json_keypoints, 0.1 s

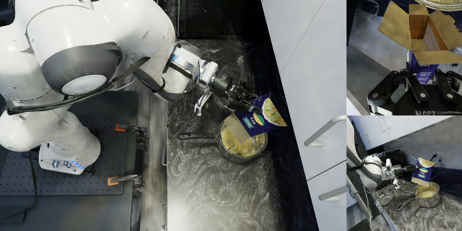R 615 47 252, 83 -54 -12, 48 80 -35, 40. Camera 334 -343 938, 1 47 -88, 100 -3 0
{"arm": {"points": [515.2, 112.7, 266.2, 600.5, 23.1, 262.8, 629.3, 71.6, 241.5]}}

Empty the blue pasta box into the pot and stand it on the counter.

{"arm": {"points": [515.7, 111.7, 266.3, 610.3, 37.8, 255.6, 620.1, 54.4, 248.3]}}
